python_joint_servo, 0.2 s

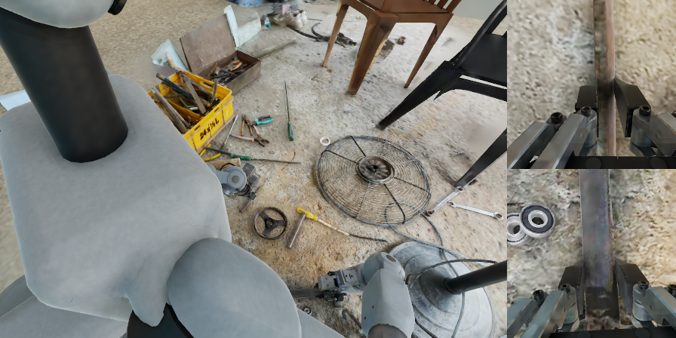R joints -27 48 -44 59 -25 44 -60, 301 -283 15, -36 24 -90, 56 83 0, 28. L joints 65 -65 9 -89 -74 25 -56, 353 174 14, 33 9 -94, 28 -96 1, 15. Camera 24 -265 996, 36 46 -81, 79 -61 0
right.servo_j([-0.472, 0.836, -0.760, 1.023, -0.444, 0.766, -1.044])
right.gripper.move(0.028)
left.servo_j([1.133, -1.130, 0.155, -1.555, -1.293, 0.432, -0.984])
left.gripper.move(0.015)

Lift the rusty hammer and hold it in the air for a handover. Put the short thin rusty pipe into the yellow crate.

right.servo_j([-0.472, 0.836, -0.760, 1.023, -0.444, 0.767, -1.043])
right.gripper.move(0.000)
left.servo_j([1.133, -1.128, 0.155, -1.555, -1.293, 0.432, -0.981])
left.gripper.move(0.000)
